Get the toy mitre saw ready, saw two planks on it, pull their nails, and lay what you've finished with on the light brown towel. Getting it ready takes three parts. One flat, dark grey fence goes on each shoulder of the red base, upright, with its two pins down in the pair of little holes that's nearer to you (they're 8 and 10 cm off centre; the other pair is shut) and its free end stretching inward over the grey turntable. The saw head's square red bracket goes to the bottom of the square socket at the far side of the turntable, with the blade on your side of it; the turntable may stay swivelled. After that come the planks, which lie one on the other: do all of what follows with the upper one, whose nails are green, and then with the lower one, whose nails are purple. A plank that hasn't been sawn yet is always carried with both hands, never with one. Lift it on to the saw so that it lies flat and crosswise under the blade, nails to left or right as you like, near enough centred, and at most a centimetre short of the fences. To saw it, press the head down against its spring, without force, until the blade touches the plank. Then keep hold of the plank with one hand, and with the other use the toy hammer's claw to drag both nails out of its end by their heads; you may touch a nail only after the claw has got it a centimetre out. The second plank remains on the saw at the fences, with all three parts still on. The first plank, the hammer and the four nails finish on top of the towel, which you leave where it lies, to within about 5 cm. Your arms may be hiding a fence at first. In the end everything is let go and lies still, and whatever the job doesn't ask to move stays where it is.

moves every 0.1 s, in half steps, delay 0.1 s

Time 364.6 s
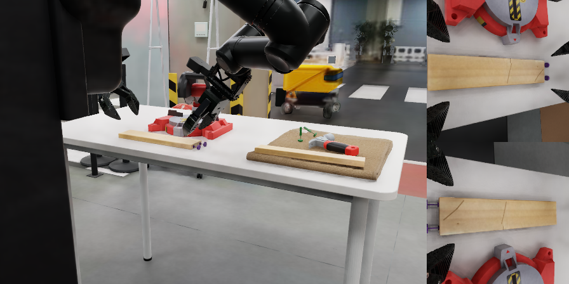C516 R480577540450582527548500587083e538502445 L430572569551581472452500412084e330477552

R505498504 L497514502
R505498504 L497516500
R506498505 L497518500
R506498505 L498518501
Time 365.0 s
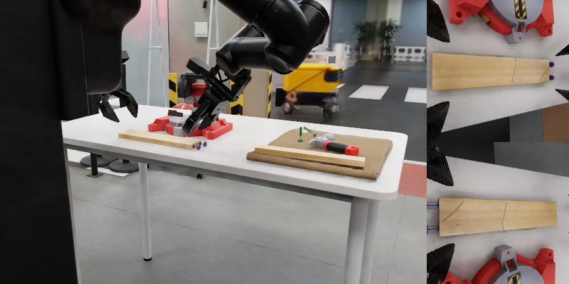C516 R480577540450582527548501587083e538502445 L429574569550582472452500412084e330478552

R505498504 L498516501
R505498504 L498510501
R505498504 L498506501
R505498504
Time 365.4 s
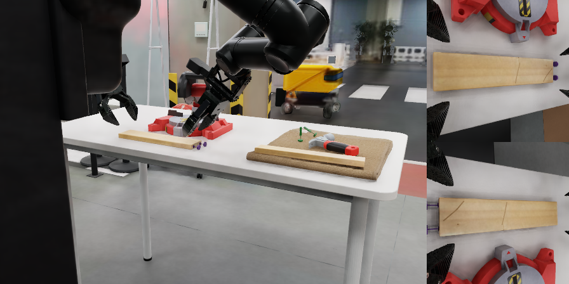C516 R480577540450582527549501587083e538502445 L429577569550582472452500412084e331479552

R505498504
R505498504
R505498504
R505498504
R504498502
R504498502
R504498502
R504498502
R504498502
R502498503
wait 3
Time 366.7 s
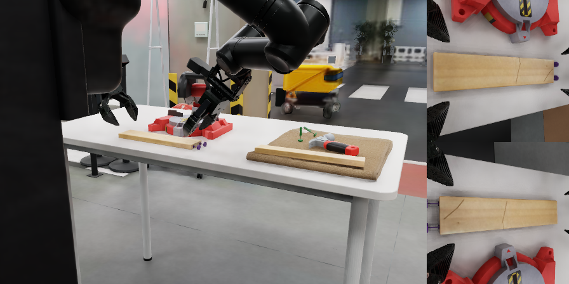C516 R481577540450582528549500587083e538502445 L429577569550582472452500412084e331479552

hold
R498512501 L503510498
R498520501 L505520496
R494520499 L504520495500498500500
R495518496 L500516497
R494518499 L500514497
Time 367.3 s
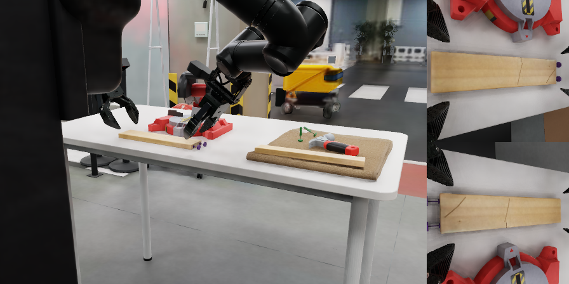C516 R481580541451582528549500587083e537503446 L430580569551582473452500412084e332480553

R496520498 L499514498
R495518496 L500516500
R496518495 L500516500
R496512498 L500510500
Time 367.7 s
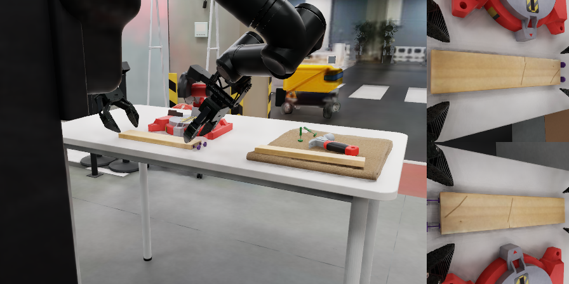C516 R481583541451582528549500587083e536503446 L430583569551582473452500412084e333482553

R496508498498498501460 L500504500500500500460
R496502498498498501460 L500500500500500500460
R496502498500500500460 L500500500500500500460
R496500498501500502460 L500500500500500500460
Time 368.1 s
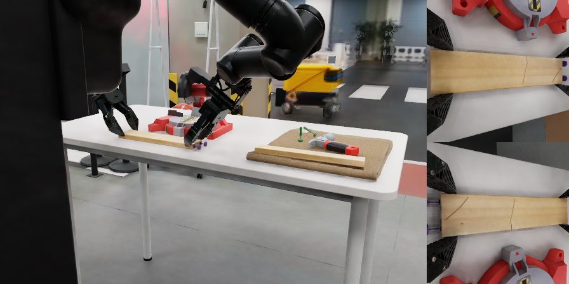C516 R481584541450582528549500587061e536504446 L430584569551582473452500412061e333482553

R495502496501500502460 L499500498498500501460
R496502498500500500460 L499500498498500501460
R496502498498500501460 L499500498498500501460
R496502498
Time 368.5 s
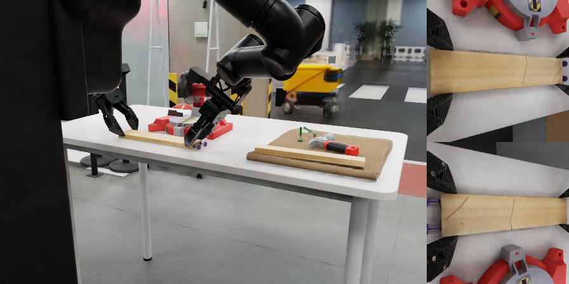C516 R481584541450582528549500587061e536504446 L430584569551582473452500412061e333482553

R496502498
R496502498
R496500498
R496500498
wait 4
R497472500 L500472500
R497444500 L500444500
R506426508 L508424507
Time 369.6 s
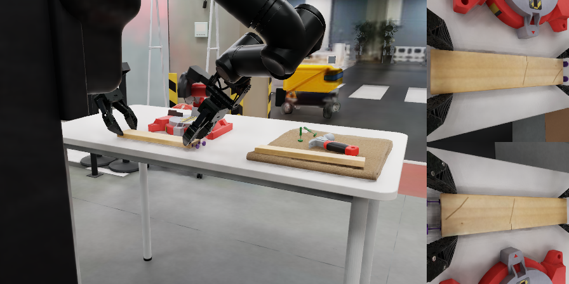C516 R480581540450582527549502587061e537503446 L429582568549582472453498412061e333481553

R508426511 L510424510
R524454535 L526452531
R539478556503498498490 L541476552503498498490
R537492550 L537490547
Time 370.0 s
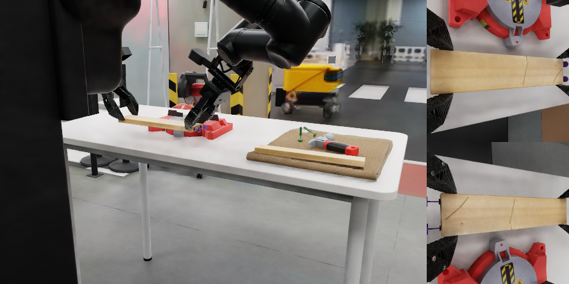C516 R483571544449582527548501587061e539500448 L431571571550582472453498412061e332477553

R535496551 L536494548
R540498560503498500490 L541496555
R541496559 L541494555
R540496557 L539494553503498498490
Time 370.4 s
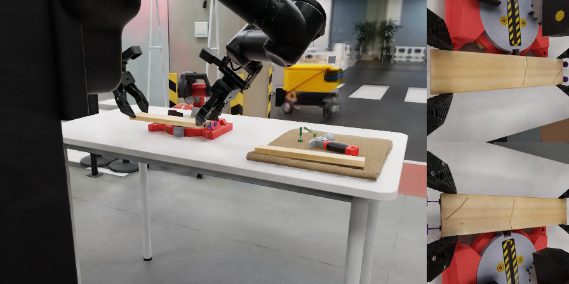C516 R490571554449582527547501588061e538500456 L438571581550582473454499411061e339481558

R540498557 L539496553
R539498556 L538496551e542524513
R525498536502500499490 L525496534e526518505
R520500527 L521500524
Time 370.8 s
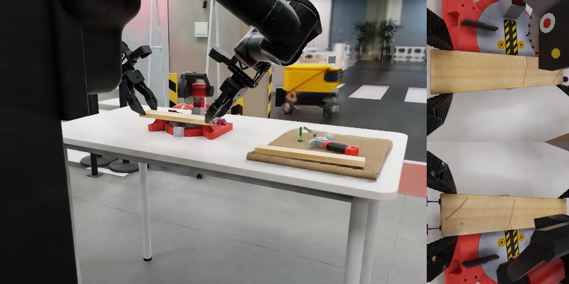C516 R496571563449582527547500588061e537500463 L444571590550582474454499411061e347484561

R519504528 L519502526
R520502530 L520500527
R516500525 L518498524
R516500521 L517498520
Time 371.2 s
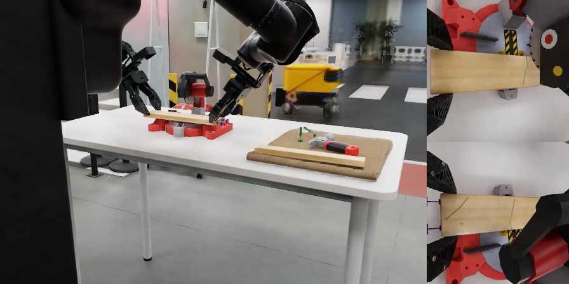C516 R499572568449582526547501589061e536499467 L447572594550582474455499411061e351486562

R511498514 L512498513
R508500511 L510500510
R508504514 L508502511
R509506516e488508514 L510504513
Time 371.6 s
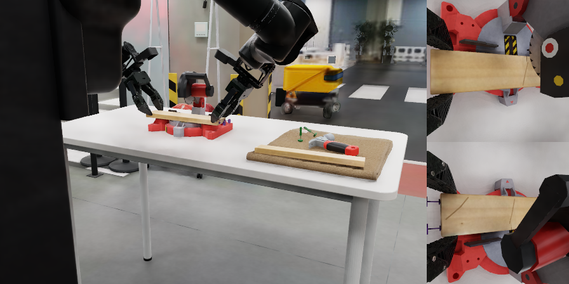C516 R501573570449582526547500588061e535499470 L449572597550582474455499411061e354487563

R509506516 L511504514
R507504510 L509502508
R504502505 L507500502
R504502502 L506500501
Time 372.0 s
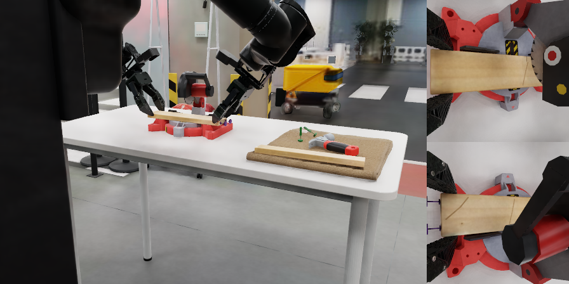C516 R501573572449582527546500589061e533500471 L450573599551582474455500411061e356487563

R504502502 L506500501
L504500499
L504500499
L504500499
L504500499
L504500499
L504500499
L504500499
L504500499
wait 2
R501502502499500498524
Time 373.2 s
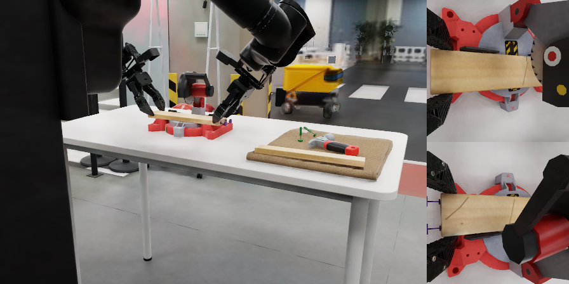C516 R502573572449582527547500589061e533500472 L450573599551582474455500411061e356488563

R501502502499500498524
R503500500500500500521
R506498501500500500511 L497500502
R504498499 L495500504
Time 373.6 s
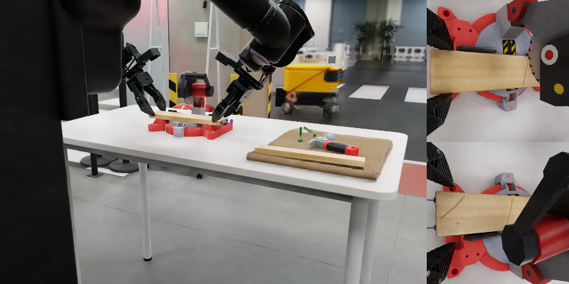C516 R501574572449582526546500589082e533500472 L451573598551582474454500411061e356488563

R504498499 L497500502
R503498500 L497500502
R503498500 L497500502
R503468500 L497500502
R503440500 L497500502
R503412508502500499494 L497500502
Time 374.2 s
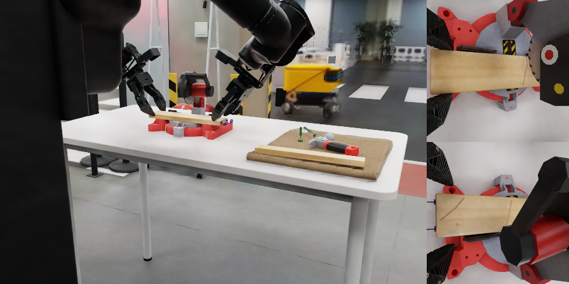C516 R501571572449582525546501589083e534499472 L451573598551582474454500411061e356488563

R502404509502502499494
R498390514504502499486
R498384514504502499488
R496380515502502499481
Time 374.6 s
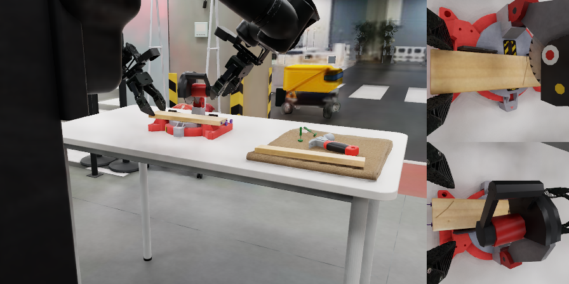C516 R500552573449582526547501588075e537494473 L450573598551582474454500411061e356488563

R495380514502502499486
R493380518504502499481
R490380517503500500487
R482396526502502499476
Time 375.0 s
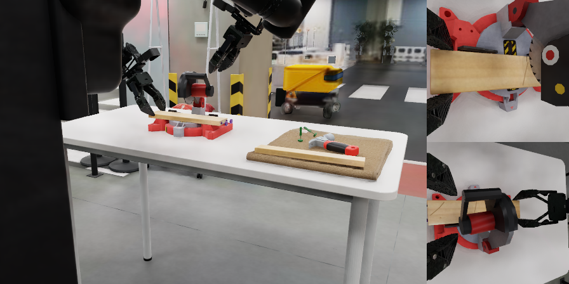C516 R498530575450582527549501587055e539486478 L450573598551582474454500411061e356488563

R473412538503504498481
R459448545502504499464e470486557
R455476553502506499472e460496560
R453490550500506503480
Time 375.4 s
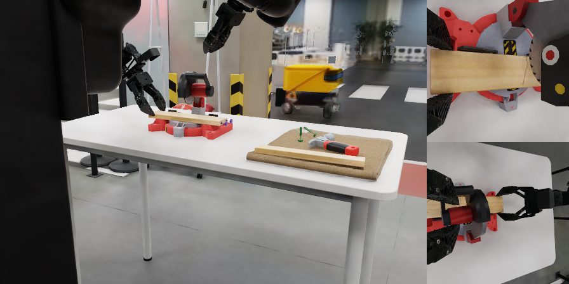C516 R492516583451582529551500586025e536480487 L450573598551582474454500411061e356488563

R460510547500506500481
R465530546500506500486
R468536537500504500492
R475542524500504500500
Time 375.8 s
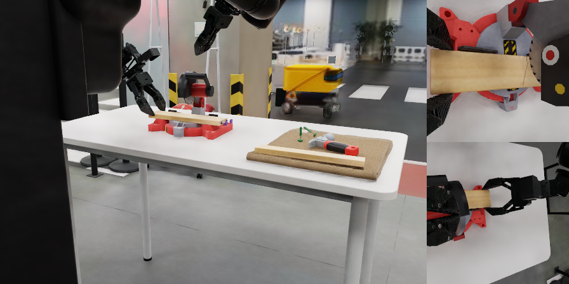C516 R484519593452582531555500584000e529482496 L450573599551582474454500411061e356488563

R484544515
R486544508500504500500
R492530506
R492520493
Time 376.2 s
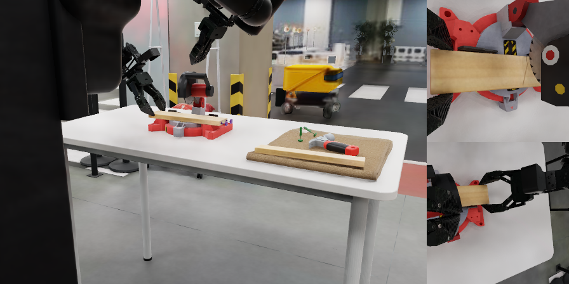C516 R480527596453582533557500582000e525486497 L450573599551582474454500411061e356488563

R496514488
R498512487
R502506493
R502504493
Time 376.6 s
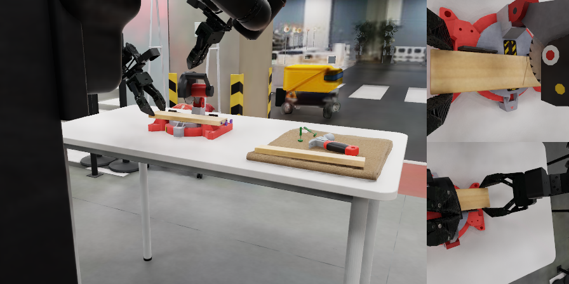C516 R478530594453582533557500582000e524488496 L450573599551582474454500411061e356488563

R503508490
R503512488e510500490
R502514486e510500490
R503512488
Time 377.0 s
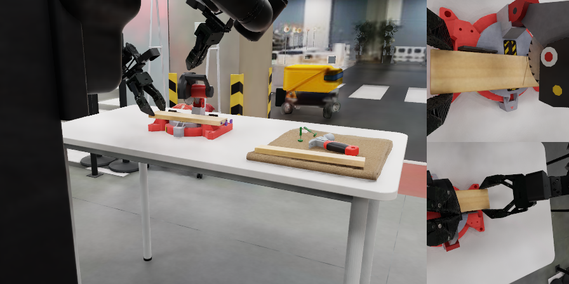C516 R477531593452581533557499582000e525489495 L450573599551582474454500411061e356488563

R504508492
R505506494
R505506496
R505506496
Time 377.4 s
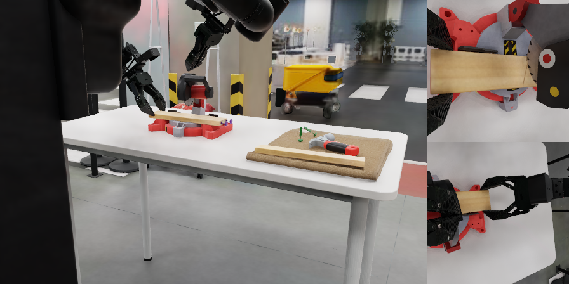C516 R477531592453582533557499582000e526489494 L450573599551582474454500411061e356488563

R506506498
R506506498
R505506496
R506506498
R506506498
R506506498
R506506498
R506506498
R505504496
R503504498
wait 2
R498510487
R492520476
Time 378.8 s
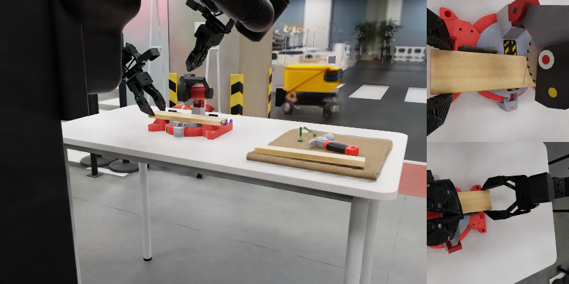C516 R477532591453582533557499582000e526490493 L450573599551582474454500411061e356488563

R491522474
R493518478
R495516484
R496514485
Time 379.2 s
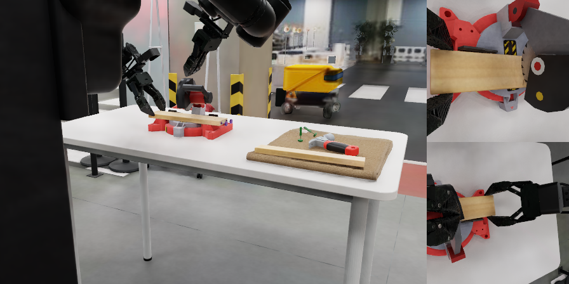C516 R476536587453582533557499582000e526493490 L450573599551582474454500411061e356488563

R497512490
R498512491
R500510493
R500510493
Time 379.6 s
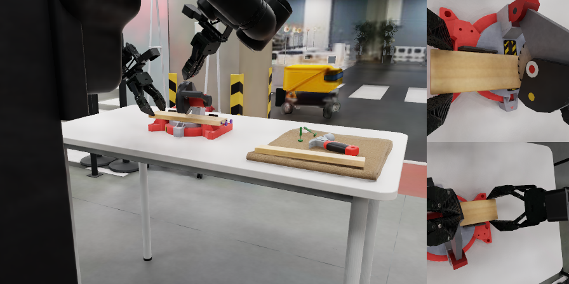C516 R475538584453582533557500582000e527495488 L450573599551582474454500411061e356488563

R500508493
R500508493
R500508493
R501508494
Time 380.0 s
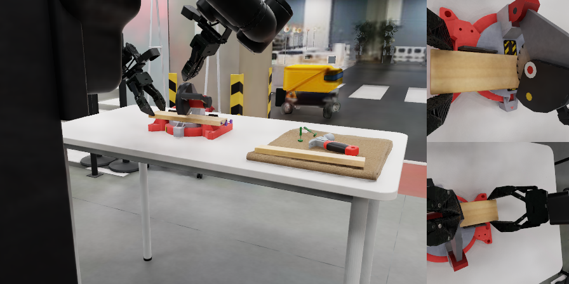C516 R474539584453582534557499582000e527496487 L450573599551582474454500411061e356488563

R501506494
R501506494
R502506496
R502506496
R502506496
R502506496
R502506496
R502506496
R502506496
R502506496
R502506496
R508490511
R515474526
R518462541
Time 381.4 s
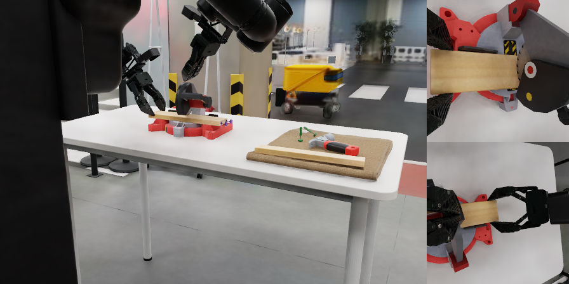C516 R475539584453582533557500582000e527494488 L450573599551582474454500411061e356488563

R516456545
R511452542
R510450537
R529462506500502500514
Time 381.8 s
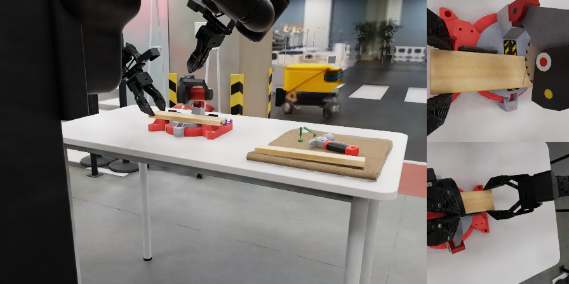C516 R479532592453582532558500582000e526489493 L450573599551582474454500411061e356488563

R550476477500506500512
R553484471502506499510
R549488469502506499516
R552490463500506500514
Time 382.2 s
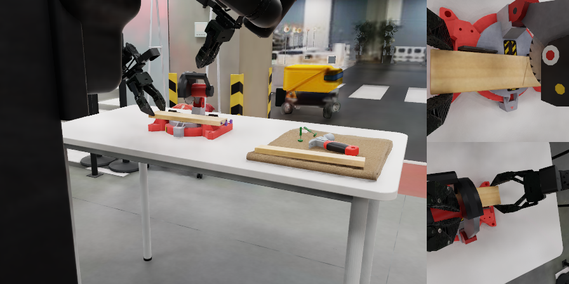C516 R488529588455583534560500580011e531487490 L450573599551582474454500411061e356488563

R563492461500508500511
R539492476500504500505
R536492475500504500510
R546490468500504500509
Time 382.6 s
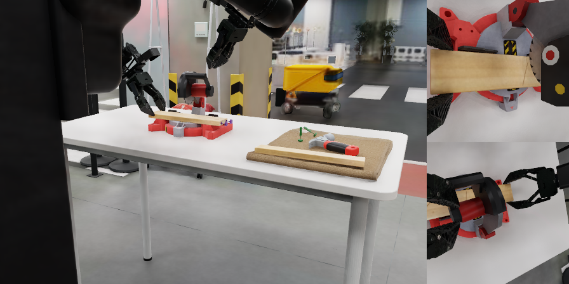C516 R498529581457583535564501577024e537487482 L450573599551582474454500411061e356488563

R564492462502506499507
R539492478
R538492477502502499507
R546490468500502500506
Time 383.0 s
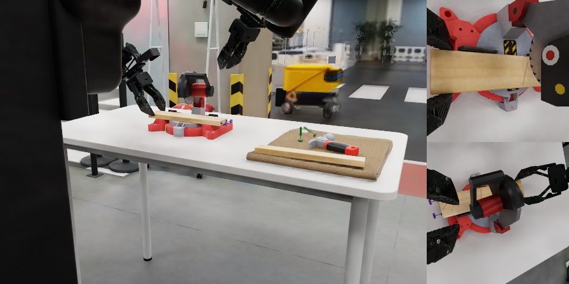C516 R507529575459584536566501575032e541486474 L450573599551582474454500411061e356488563

R564490462500504500505
R538492477
R538492477502504499506
R546492468502502499505
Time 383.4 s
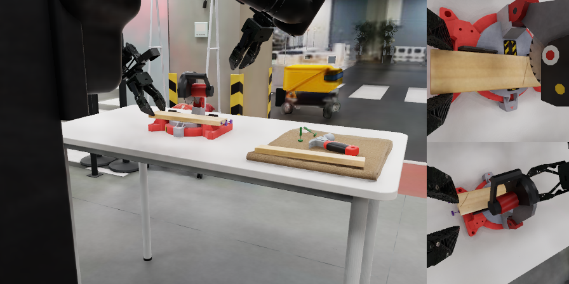C516 R517529569460584536568501573037e545485467 L450573599551582474454500411061e356488563

R564492462502504499500
R540492477
R539492476502504499506
R549492469503502500506
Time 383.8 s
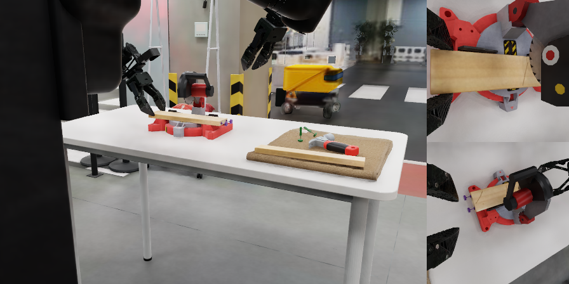C516 R527529562462585537570501571041e547483459 L450573599551582474454500411061e356488563

R564492462500504500505
R540494477
R539492478502504499506
R549492469502502499505
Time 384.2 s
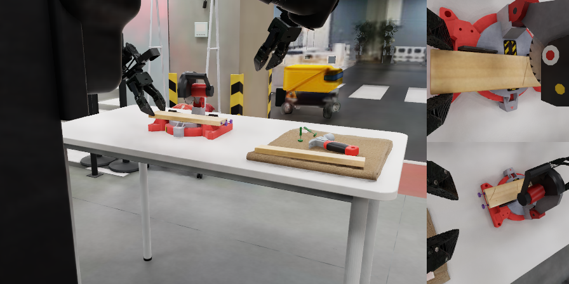C516 R536529556462585537572501570046e549481452 L450573599551582474454500411061e356488563

R566492461502504499500
R540492477
R542496476500504500506
R549496469502504499505
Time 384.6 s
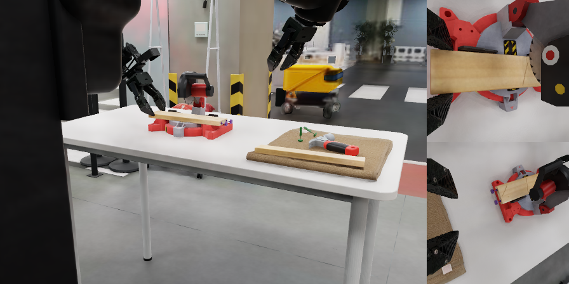C516 R546528550464585538573501568050e551478445 L450573599551582474454500411061e356488563

R566498461500506497500
R562506463502504499505
R558516464500504500500
R555518467499506498500
